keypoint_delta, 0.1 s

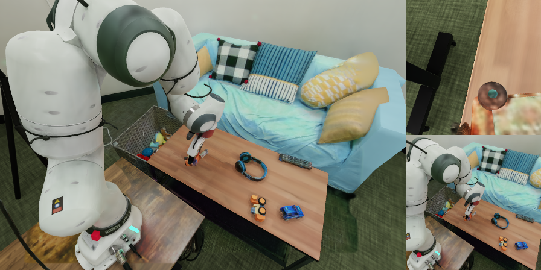R -49 703 504, -33 94 -13, 34 24 91, 84. Camera 820, 0 73 68, 100 0 0

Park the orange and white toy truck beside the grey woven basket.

R465482543555510505535499425
